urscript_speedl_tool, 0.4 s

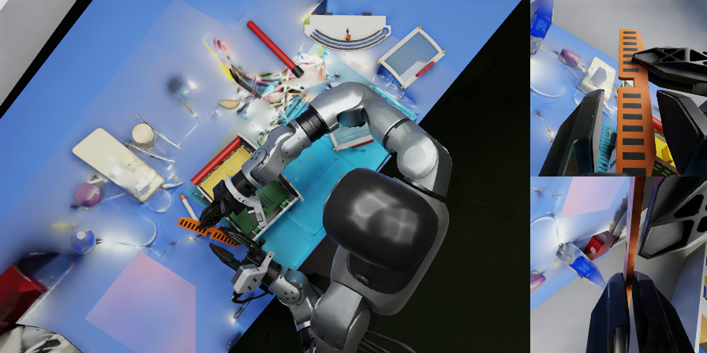R -120 1058 100, -70 39 -60, 15 -74 -66, 4. L -88 1077 73, -83 -5 56, 50 -50 71, 37. Camera 1206, 0 98 18, 100 0 0

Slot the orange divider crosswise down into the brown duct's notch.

speedl(in_tool([0.000, 0.000, 0.000, 0.00, 0.00, 0.00]), a=5) # right
rq_move(255) # right
speedl(in_tool([0.001, 0.001, -0.024, 0.00, 0.01, 0.00]), a=5) # left
rq_move(137) # left
